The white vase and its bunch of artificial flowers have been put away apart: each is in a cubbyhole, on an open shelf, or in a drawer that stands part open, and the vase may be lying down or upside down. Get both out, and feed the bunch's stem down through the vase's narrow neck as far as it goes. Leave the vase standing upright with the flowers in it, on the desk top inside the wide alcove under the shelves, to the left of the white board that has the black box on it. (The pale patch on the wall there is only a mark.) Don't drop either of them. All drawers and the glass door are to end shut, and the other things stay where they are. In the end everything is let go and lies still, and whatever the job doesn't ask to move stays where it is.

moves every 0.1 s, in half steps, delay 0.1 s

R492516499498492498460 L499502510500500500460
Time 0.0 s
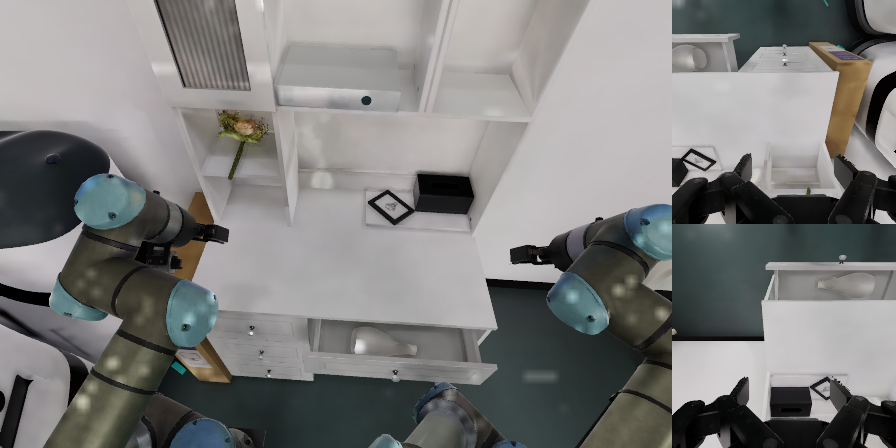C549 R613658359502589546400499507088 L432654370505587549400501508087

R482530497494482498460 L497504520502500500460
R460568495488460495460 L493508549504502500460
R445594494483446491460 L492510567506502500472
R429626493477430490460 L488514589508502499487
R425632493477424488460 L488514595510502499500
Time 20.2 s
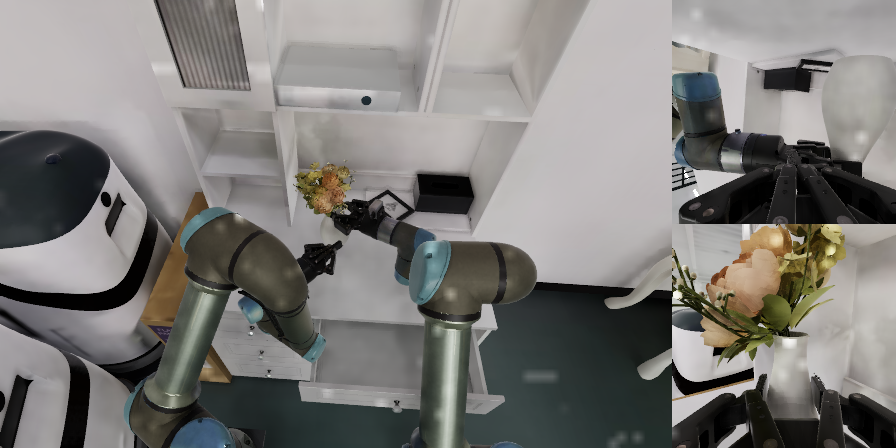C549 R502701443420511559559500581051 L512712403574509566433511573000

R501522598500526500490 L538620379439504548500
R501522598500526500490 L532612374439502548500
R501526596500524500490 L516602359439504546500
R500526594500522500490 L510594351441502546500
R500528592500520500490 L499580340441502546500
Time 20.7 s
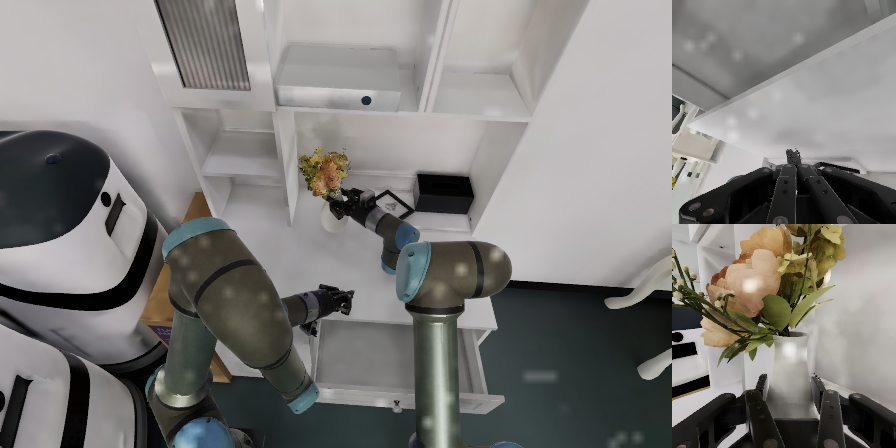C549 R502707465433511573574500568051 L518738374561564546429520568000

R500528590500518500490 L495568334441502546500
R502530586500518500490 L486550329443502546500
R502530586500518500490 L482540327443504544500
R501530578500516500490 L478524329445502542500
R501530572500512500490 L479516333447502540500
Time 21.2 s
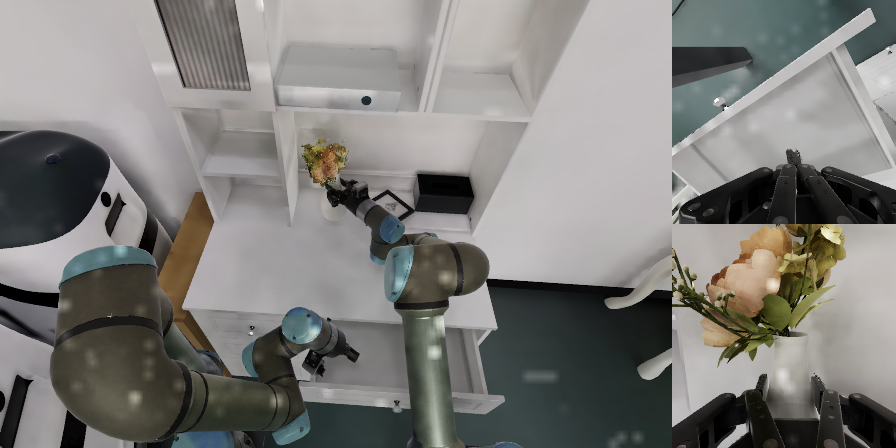C549 R503713484444511582582500557051 L515751335532594508423521560000

R500532552500508500490 L481522361458502533500
R499532540 L485534391468502526500
R499528522 L492560440483500513500
R501524516 L496578468490500507500
R500518506 L497586492
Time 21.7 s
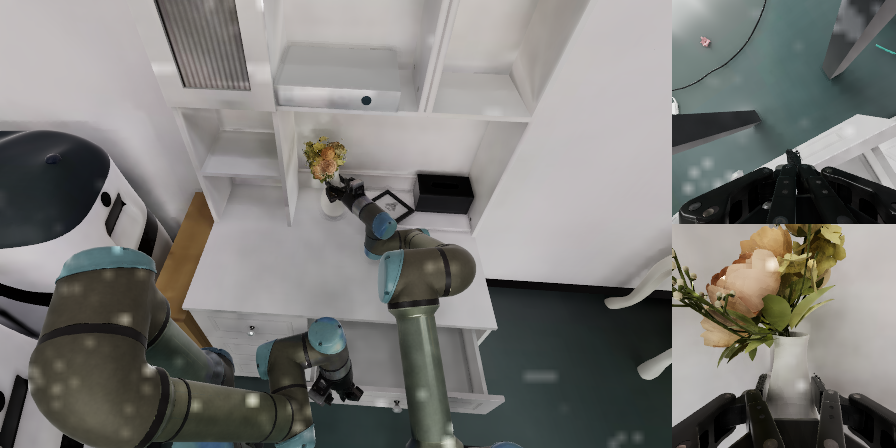C549 R502720493447511584584500554051 L512761314515598486419520555000

R502514504 L498582494
R502506502 L500560496
R502504502 L500544496
L500516498
L498508500
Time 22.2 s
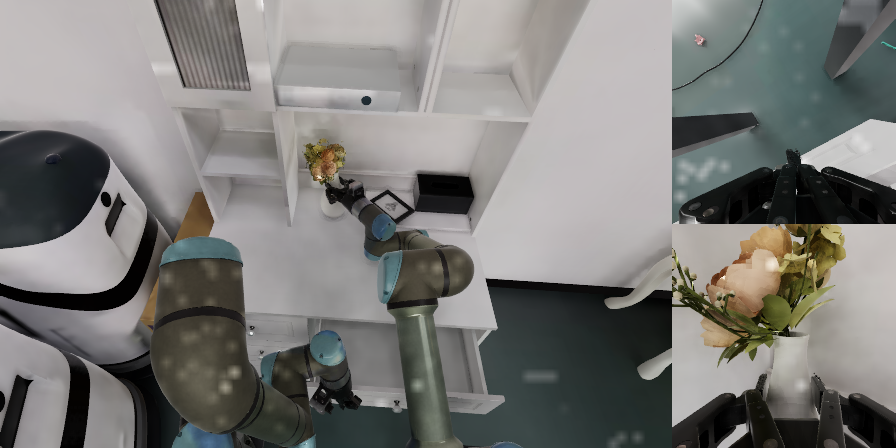C549 R502721493447510584584500554051 L512774313514598485419520555000

hold
hold
hold
R502502500498500500537 L500500504
R502502500498500500537 L500500506
R500502500498500500537 L501502516
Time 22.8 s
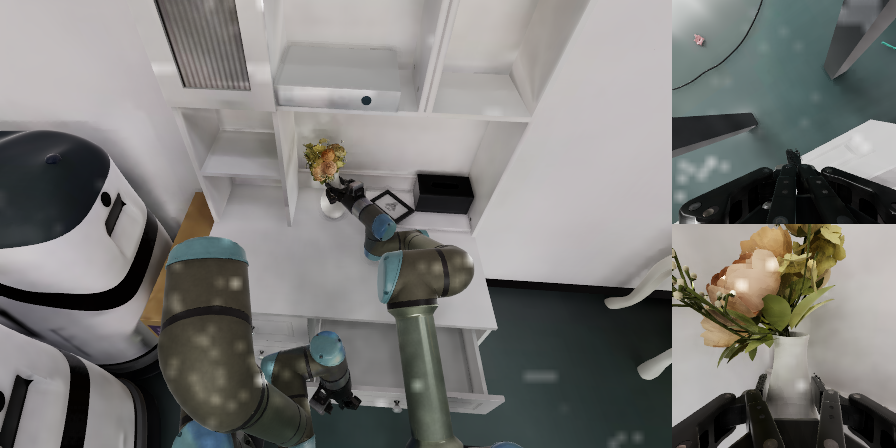C549 R503722493447511584584500554057 L512773313515598485419520555000

R500498500500500500531 L501504520
R500498498500500500518 L502506532504498500500
R500498496500500500505 L503506538506496500500
R509498483 L506504558516492497500
R516494473 L507504572524488496500
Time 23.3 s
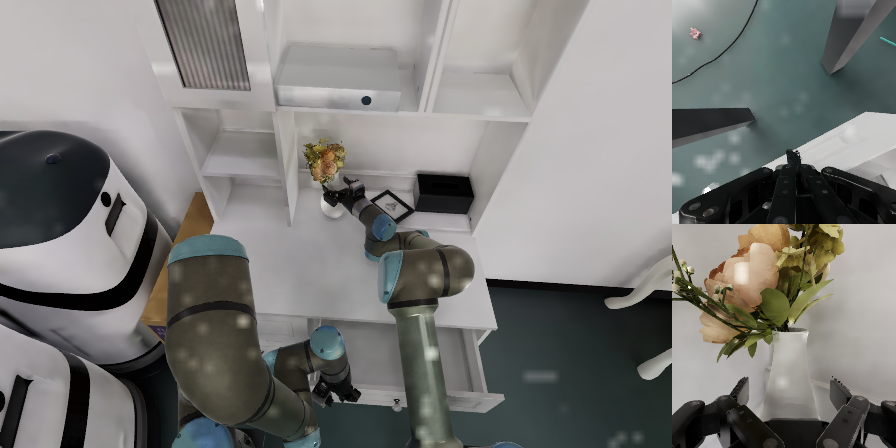C549 R503722492447511584584500554088 L512774321515598489418519554000

R529494454 L506506586534482494500
R536494445 L504506590536480494500
R548490435 L504506594538480493500
R554484432 L504504594538480495500
R567472425 L504504594540480495500
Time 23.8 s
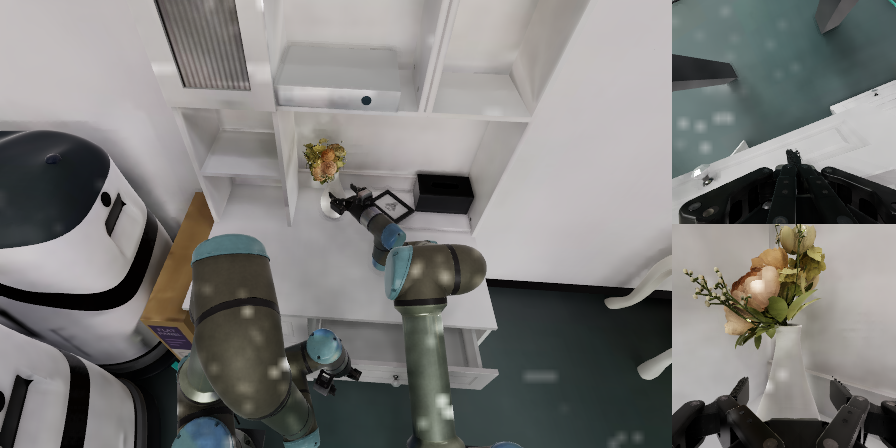C549 R512722480447511584584500554088 L514776341519596519412509546000

R577464423 L504504594540480495500
R589454420 L506504594540480493500
R593450420 L506504594538480493500
R595448417 L506504582532484494500
R595450417 L505502574526486496500
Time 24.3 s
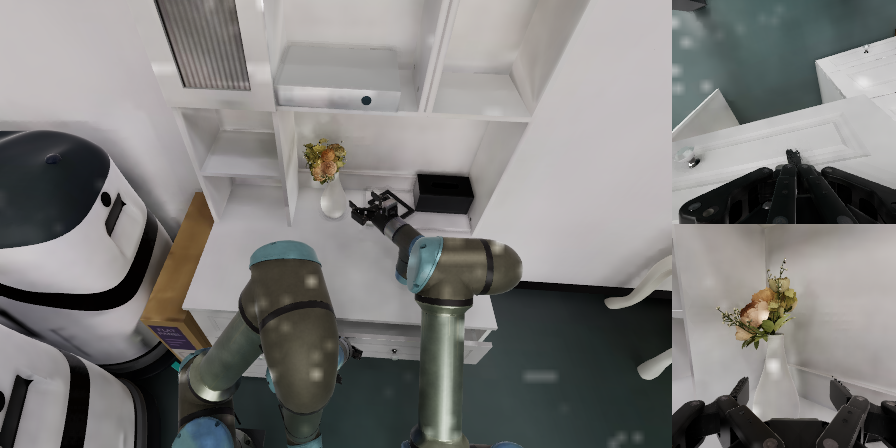C549 R531713462447511584584500554088 L515776361518585549406501534000

R587452422 L504502556514492497500
R581456428 L503500546508496499500
R561466448 L502500528
R544476463 L501500518
R519488483 L501500508
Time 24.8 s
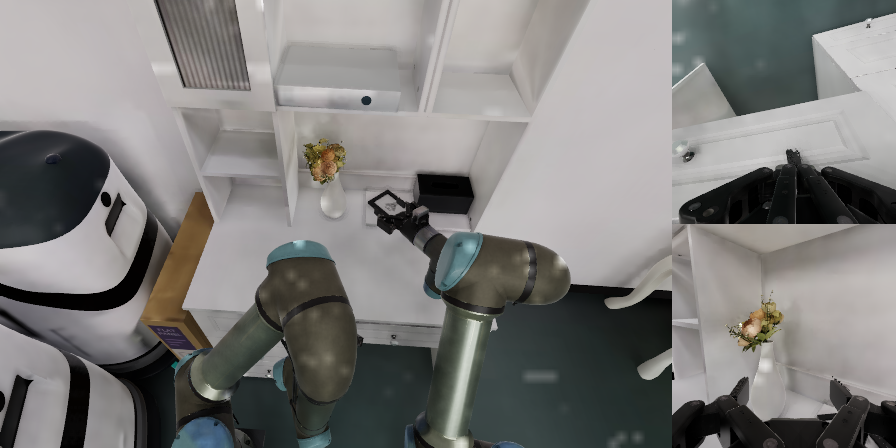C549 R547705448447511584584500554088 L515777370517582555405500530000

R507494491
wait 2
L500500502
L500500504
L500500506
L500500506
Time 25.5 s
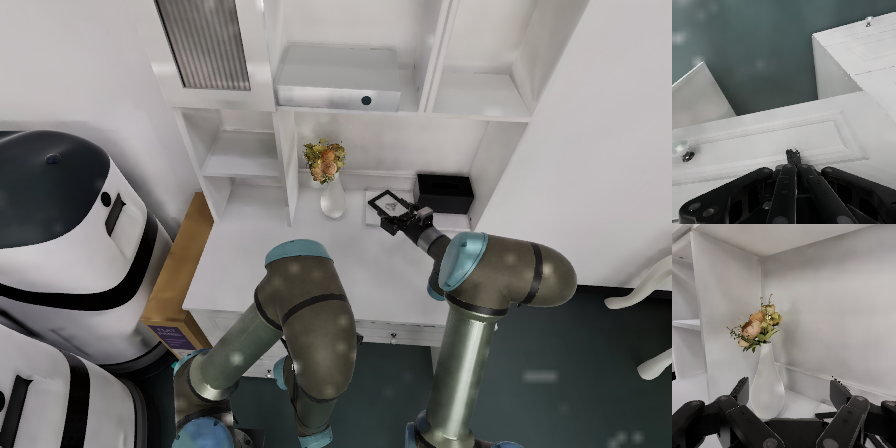C549 R548704447447511584584500554088 L515777371517582555405500530000

L500500504
L500500504
L500500506
L500500506
L500500506
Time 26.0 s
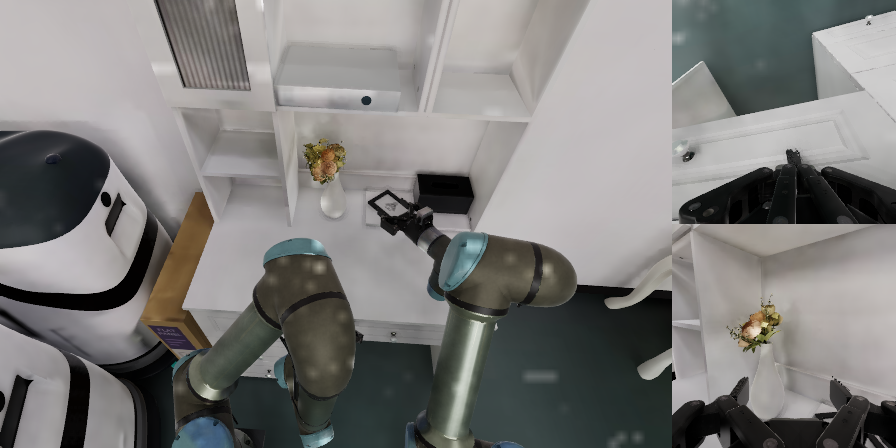C549 R548704447447511584584500554088 L516776373517582555405500530000

L500500504
L500500506
L500500504
L500500506
L500500506
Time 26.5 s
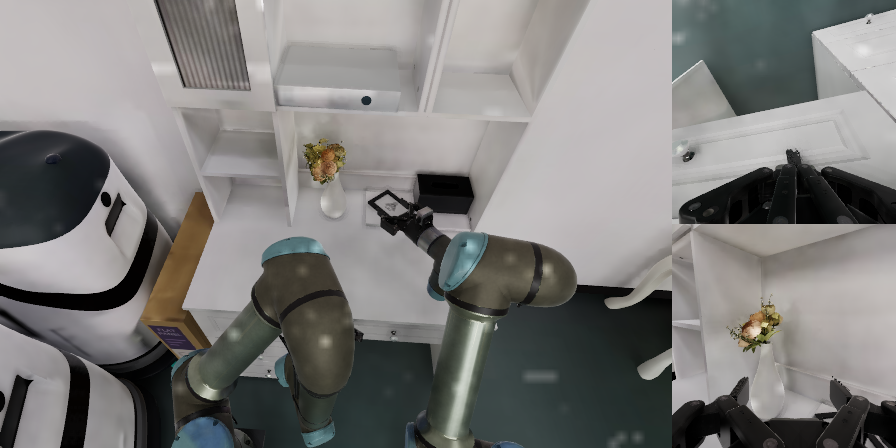C549 R548704447447511584584500554088 L516777373517582555405500530000

L501500508
L500500500
L500500500
L498498496
hold
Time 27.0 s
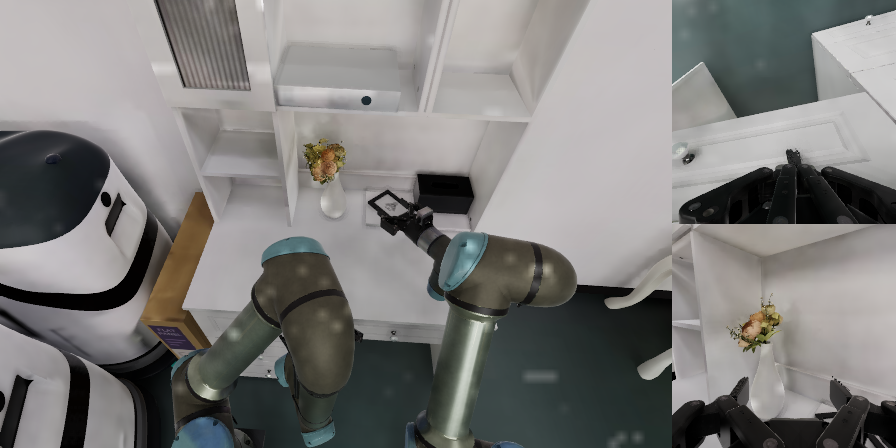C549 R548704447447511584584500554088 L516777373517582555405500530000

L499492482
L498484468
L496460448
L496442438
L496418440
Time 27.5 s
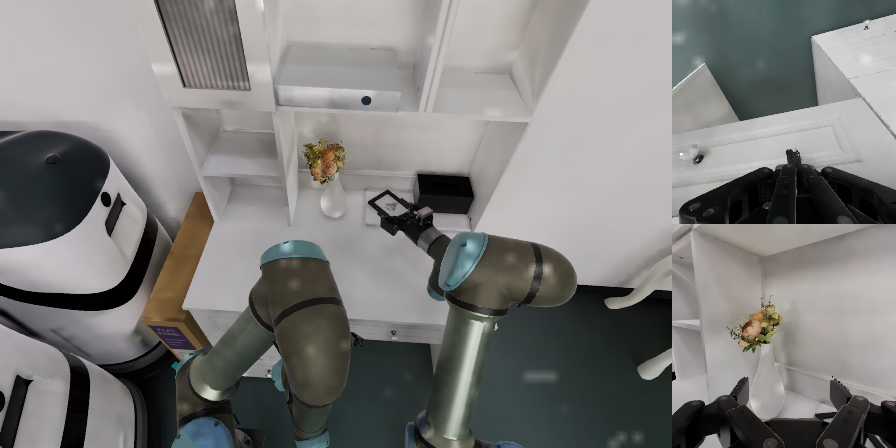C549 R548704447447511584584500554088 L515771365517582555405499530000

L497408450
L498416468
L501432478
L499464490
L500482496
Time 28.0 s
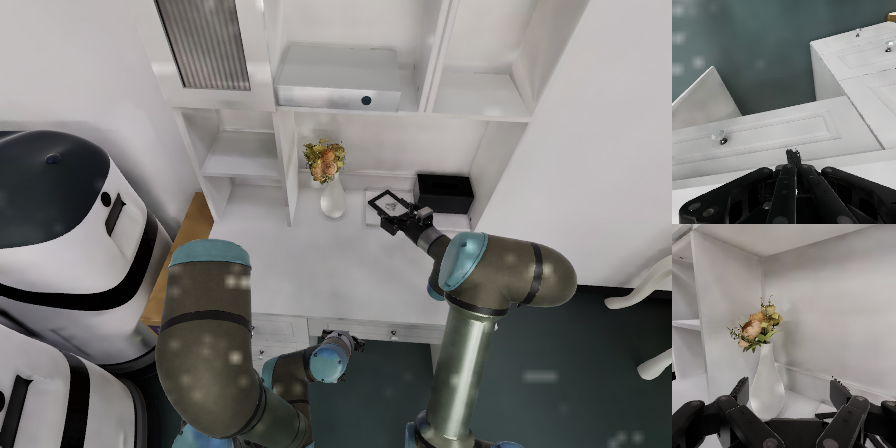C549 R548704447447511584584500554088 L514755358517582555405500530000

hold
hold
hold
hold
hold
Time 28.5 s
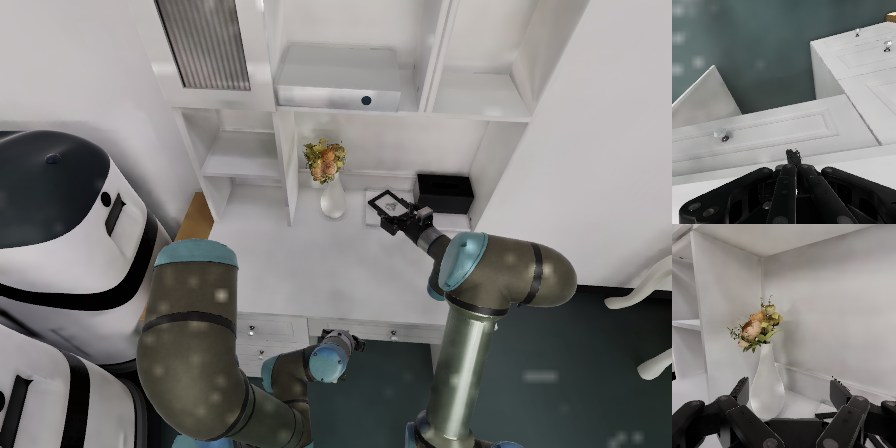C549 R548704447447511584584500554088 L514755358517582555405500530000

hold
hold
hold
hold
hold
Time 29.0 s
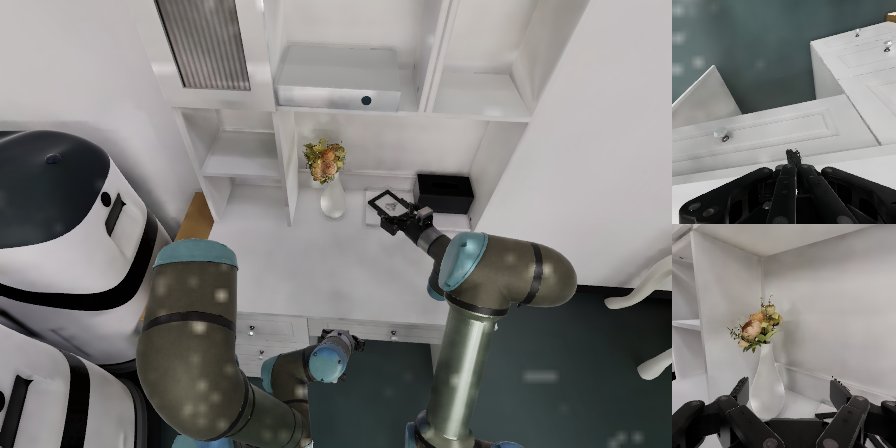C549 R548704447447511584584500554088 L514755358517582555405500530000

hold
hold
hold
hold
hold
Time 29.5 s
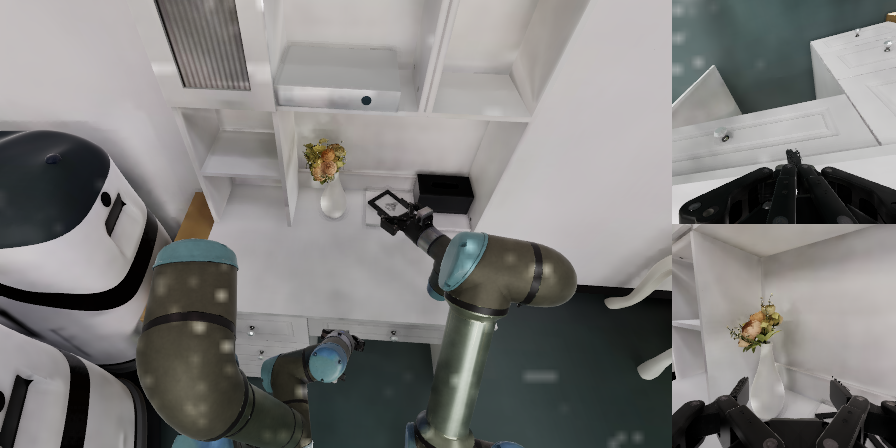C549 R548704447447511584584500554088 L514755358517582555405500530000

done
